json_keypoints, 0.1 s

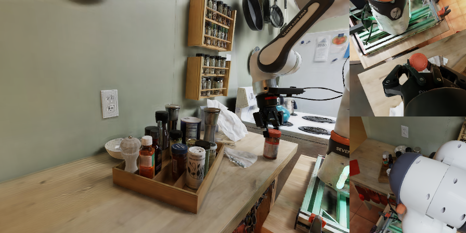R 226 -4 103, -33 16 -93, 43 90 1, 56. Camera 59 753 327, 66 -71 -24, -73 -69 3
{"arm": {"points": [265.9, -23.5, 214.9, 209.9, -38.2, 103.2, 242.3, 30.3, 103.7]}}

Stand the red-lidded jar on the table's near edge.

{"arm": {"points": [266.8, -23.9, 216.2, 205.8, -46.8, 104.8, 246.3, 38.8, 105.4]}}
